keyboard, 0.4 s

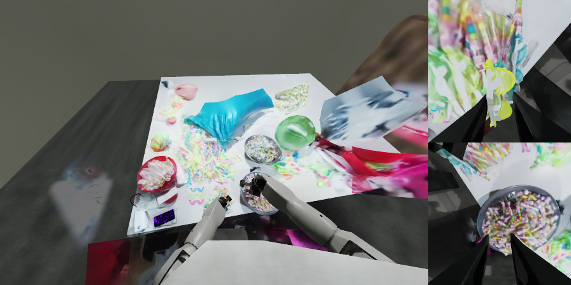R 266 896 235, 0 100 0, 31 0 95, 36. L 36 1073 150, 0 100 0, 64 0 -77, 40. Base. Camera 1157, -1 80 60, 100 1 0

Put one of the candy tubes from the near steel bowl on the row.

L> d2 w1 z23
